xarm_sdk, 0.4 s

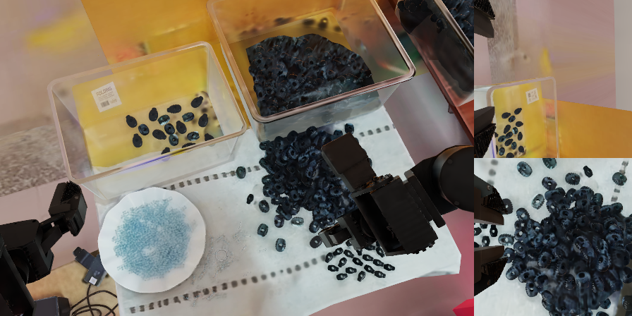R 303 -204 45, 21 2 -98, 15 -99 1, 27. L 481 232 240, 81 -11 -58, -14 -99 -1, 82. Camera 172 46 879, 35 -14 -92, -37 -93 0
right.set_servo_cartesian([303.4, -203.8, 45.3, 179.5, -12.4, 8.7])
right.set_gripper_position(278)
left.set_servo_cartesian([480.7, 231.9, 239.9, -179.2, -54.6, -8.9])
left.set_gripper_position(850)

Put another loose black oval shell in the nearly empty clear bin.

right.set_servo_cartesian([298.7, -202.6, 45.4, 179.9, -13.1, 8.3])
right.set_gripper_position(289)
